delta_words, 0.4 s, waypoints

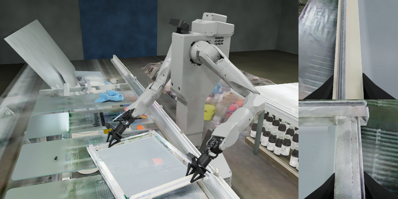R -253 831 1466, -61 72 -33, -47 1 88, 37. L 204 828 1107, -63 70 -33, -46 0 89, 36. Camera 880, 0 34 94, 100 0 0

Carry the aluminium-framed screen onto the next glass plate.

R right 17 up 2 near 16 cw 1 close 37 L right 9 down 4 near 29 cw 1 tipright 1 close 36
